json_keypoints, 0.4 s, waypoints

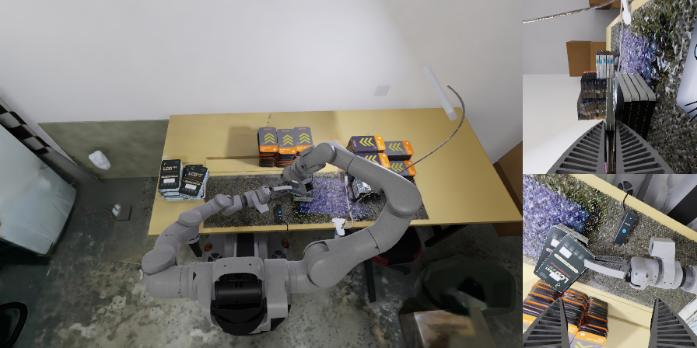R 490 -202 259, 34 16 -93, -42 91 0, 119. L 540 -236 72, 30 -95 -10, -3 9 -100, 12. Camera -170 -43 1379, 53 -3 -85, -5 -100 1
{"right": {"points": [449.6, -221.3, 370.8, 519.5, -265.4, 259.3, 460.2, -139.3, 259.4]}, "left": {"points": [503.9, -122.0, 83.3, 539.5, -234.4, 56.0, 540.4, -237.3, 87.5]}}

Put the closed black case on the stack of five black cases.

{"right": {"points": [449.6, -221.5, 370.9, 519.7, -265.6, 259.4, 460.4, -139.1, 259.7]}, "left": {"points": [502.6, -123.1, 83.2, 537.4, -234.5, 42.6, 539.0, -239.8, 100.9]}}
